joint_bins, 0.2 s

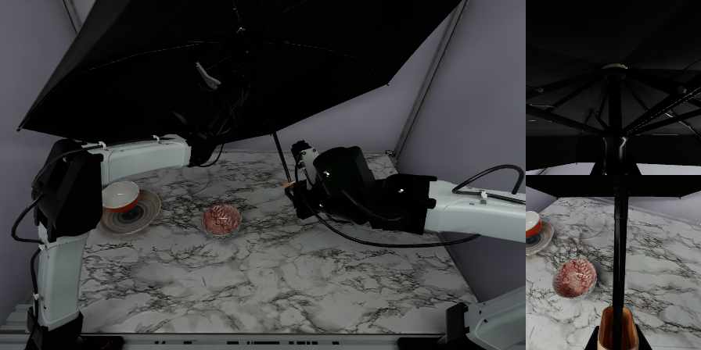R joints 62 80 65 -19 24 21, 256 -68 250, 72 48 -49, 51 -86 -9, 22. L joints -38 119 99 53 -2 -62, 474 35 461, 67 -49 55, -67 -8 74, 16. Camera -173 5 657, 76 -1 -65, 0 -100 1

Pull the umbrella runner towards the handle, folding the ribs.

125 132 128 151 131 120 49 128 127 129 124 128 128 0
